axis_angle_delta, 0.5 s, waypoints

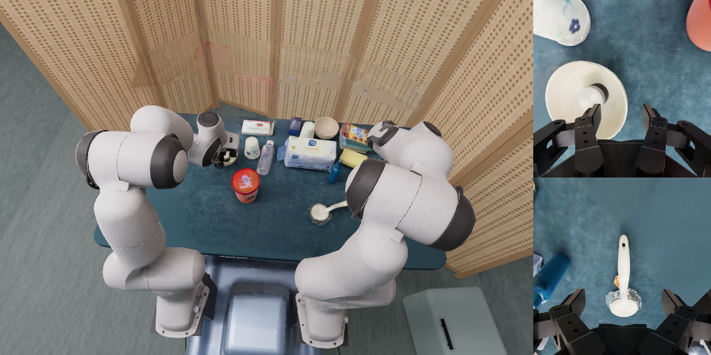R 394 -410 156, -12 32 -94, -93 -36 0, 85. L 524 173 88, 18 0 -98, -98 0 -18, 47. Camera -160 -39 1131, 50 1 -86, 6 -100 2

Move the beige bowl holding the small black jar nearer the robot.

right gripper: 8.5
left position: 0.1 0.1 -3.1; rotation: -0.05 -1.00 0.00 1.6
